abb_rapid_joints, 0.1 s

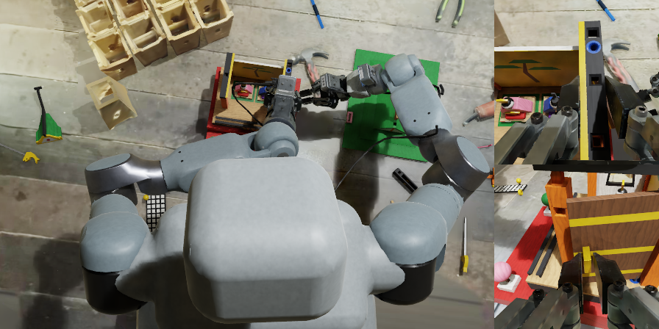R joints -31 58 -22 42 23 30 -72, 426 -126 146, -6 87 -49, 100 6 0, 12. L joints 35 -75 48 -96 -71 15 -69, 449 -97 224, 70 -15 -70, -19 -98 1, 21. Camera 13 18 1544, 17 -1 -99, -3 -100 0
T_ROB_R: MoveAbsJ [-31.3,57.6,-22.1,42.4,23.4,30.2,-72.5], vmax, fine, tool0;
T_ROB_R: g_MoveTo 11.6;
T_ROB_L: MoveAbsJ [34.6,-75.1,48.2,-95.5,-70.9,15.3,-68.9], vmax, fine, tool0;
T_ROB_L: g_MoveTo 21.1;

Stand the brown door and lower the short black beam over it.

T_ROB_R: g_MoveTo 10.6;
T_ROB_L: MoveAbsJ [34.7,-75.0,48.5,-95.1,-70.6,15.2,-68.6], vmax, fine, tool0;
T_ROB_L: g_MoveTo 0.0;
